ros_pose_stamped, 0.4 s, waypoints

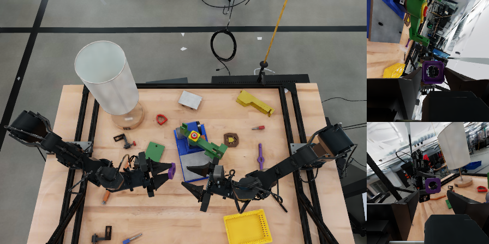R -102 12 225, 29 96 -1, 87 -27 -41, 56. L -83 73 221, 25 -97 -6, 40 4 92, 43. Camera -271 15 1049, 40 1 -92, 1 -100 -1
right_pose: {position: {x: -0.1022, y: 0.0125, z: 0.2246}, orientation: {x: -0.647, y: -0.297, z: -0.464, w: 0.527}}
right_gripper: {position: 0.0564}
left_pose: {position: {x: -0.0833, y: 0.0727, z: 0.2208}, orientation: {x: 0.689, y: 0.235, z: -0.054, w: 0.683}}
left_gripper: {position: 0.0433}

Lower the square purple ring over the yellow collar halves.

right_pose: {position: {x: -0.1022, y: 0.0127, z: 0.2252}, orientation: {x: -0.648, y: -0.293, z: -0.463, w: 0.529}}
right_gripper: {position: 0.0568}
left_pose: {position: {x: -0.0824, y: 0.0711, z: 0.2279}, orientation: {x: 0.666, y: 0.256, z: -0.074, w: 0.697}}
left_gripper: {position: 0.0000}
